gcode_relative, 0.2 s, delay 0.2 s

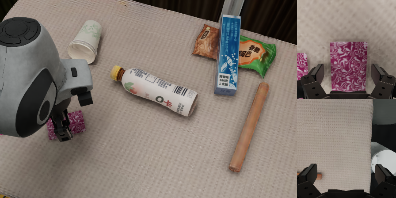R 325 -245 290, -2 -1 -100, -100 -2 2, 85. L 381 316 22, 1 0 -100, -77 -63 -1, 70. Camera 151 7 751, 43 18 -88, 40 -92 0

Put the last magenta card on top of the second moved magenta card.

T2 G91 G1 X15.8 Y17.8 Z1.8 A0.0 B0.1 C-0.2 S69.8
